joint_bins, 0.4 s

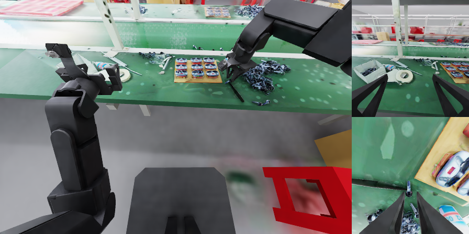R joints -81 32 85 -62 -39 85 45, 623 -224 20, 0 1 -100, 90 44 1, 26. L joints 3 -11 9 130 14 0 -48, 530 264 142, 100 -1 -8, -1 -100 0, 99. Torso joints 160. Base. Camera 217 27 368, 50 0 -87, 0 -100 0

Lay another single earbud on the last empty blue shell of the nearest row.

125 128 138 127 133 125 119 67 128 128 128 128 128 128 128 251 128 128 128 128
